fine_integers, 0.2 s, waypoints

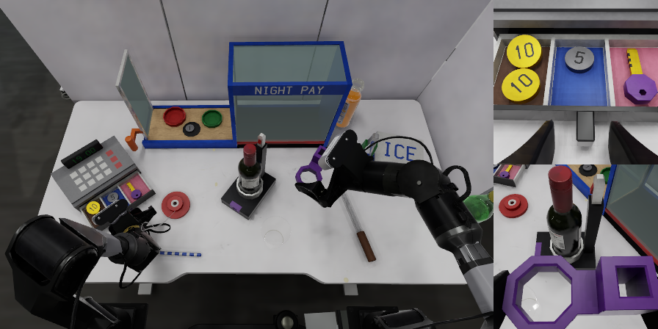R 290 -134 278, 41 64 -65, 83 -55 -1, 88. L 259 337 41, 57 50 -65, 66 -75 0, 38. Camera -4 -9 855, 47 2 -88, 2 -100 -1
28953,-13366,27803,-22331,-11953,-10240,8789,25880,33654,4092,-24454,-9288,-11191,3827

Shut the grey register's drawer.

28974,-13369,27797,-22334,-11951,-10237,8094,27863,34981,2192,-24434,-9254,-11434,3908
